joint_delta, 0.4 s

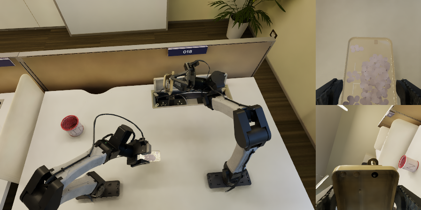R joints 12 101 61 61 -68 90, 384 -69 321, 15 98 13, 34 7 -94, 52. L joints -41 64 27 -21 35 38, 123 74 89, -6 -72 -69, -100 2 6, 54. Camera -153 32 969, 53 -3 -84, -8 -100 -1

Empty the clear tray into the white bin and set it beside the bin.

R500500500500500500459 L536347456503354320495
